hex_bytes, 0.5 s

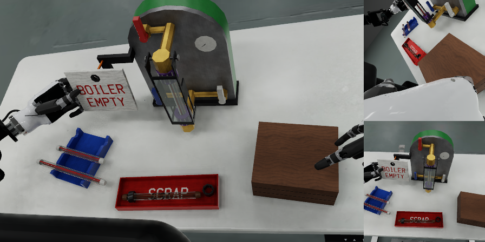R 129 570 285, -85 49 19, 50 61 61, 87, tips -42 98 192, -35 201 198, -49 122 152, -69 128 142, -89 134 133. L -353 544 495, 91 -40 1, 8 21 98, 7, tips 37 106 197, 40 149 208, 44 111 154, 66 116 149, 87 119 142. Camera 714, -18 81 56, 98 22 0

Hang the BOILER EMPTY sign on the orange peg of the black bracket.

8008008008008008000E38008008008008008008008008008008008008008008007D884B83580A7DD7F7FFF800800800800800800800800800800800800800800800
